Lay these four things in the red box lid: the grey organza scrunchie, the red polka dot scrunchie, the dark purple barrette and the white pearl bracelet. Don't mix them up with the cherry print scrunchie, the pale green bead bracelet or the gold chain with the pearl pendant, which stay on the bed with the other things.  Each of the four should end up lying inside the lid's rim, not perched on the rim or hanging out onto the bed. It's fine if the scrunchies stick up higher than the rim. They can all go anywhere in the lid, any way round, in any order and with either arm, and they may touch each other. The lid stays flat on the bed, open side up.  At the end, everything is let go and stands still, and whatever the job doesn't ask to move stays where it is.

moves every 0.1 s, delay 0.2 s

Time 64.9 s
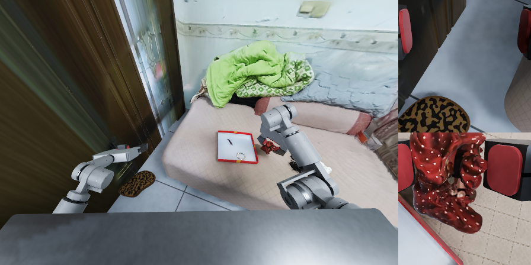C546 R614678393530590531569502427033e594608297 L389683396498566575600498505106e384633247 E500547

R449497541503476498490
R449499542503476497490
R455506536503478498490
R460513532503479498490
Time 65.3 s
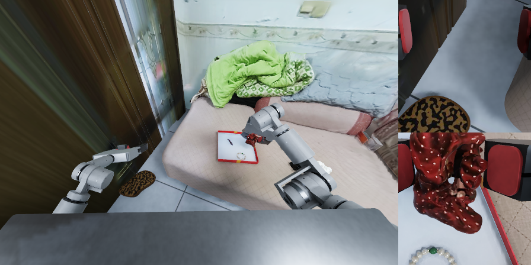C546 R591677410519587545590502458032e591605299 L389683396498566575600498504106e384633247 E500547

R476520520503483499490
R488527510502486499490e515510493
R497523503501493499490e513507495
R500516500
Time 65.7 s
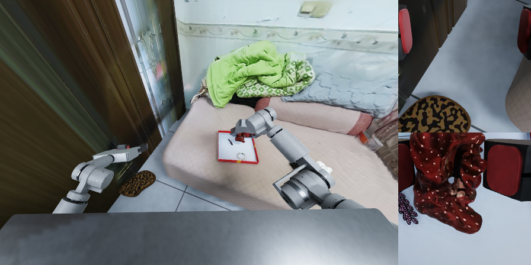C546 R576682422507585553599501485032e591603300 L389683395498566575600498505106e384633247 E500547

R500508500
R499502500
hold
hold
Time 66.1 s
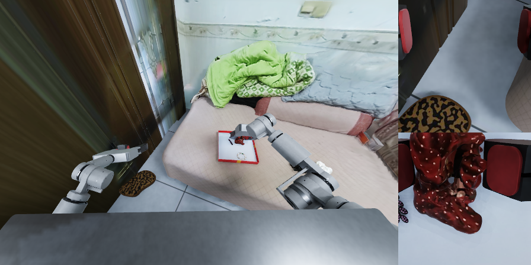C546 R577688422505585553599501489032e593605299 L389683396498566575600498504106e384633247 E500547

R501500500500500500540
R501499500500500500540
R500497500500500500540
R500496500500500500540
R500488498500500500534
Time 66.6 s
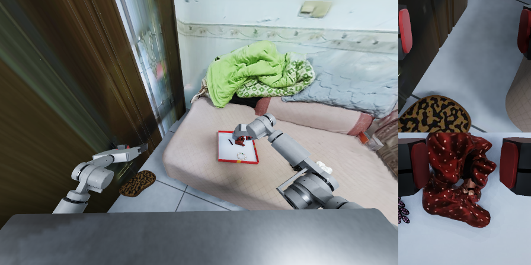C546 R576688422505585553599501489070e593605299 L389683396498566575600498504106e384633247 E500547

R501479497500500500508
R515473482
R529472466499500499500
R542484451497502498500e533517482
